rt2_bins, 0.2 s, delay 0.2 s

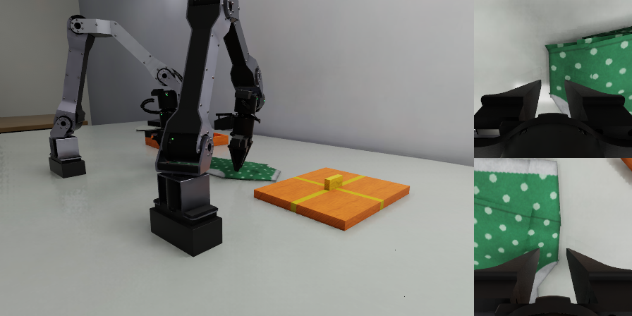R 309 -121 39, -6 9 -99, -85 -53 0, 37. L 244 96 41, 1 -8 -100, 100 3 1, 32. Camera -298 -708 260, 70 68 -23, 70 -72 0

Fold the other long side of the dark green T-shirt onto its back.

0 127 128 123 130 126 127 150 128 128 123 128 128 128 159
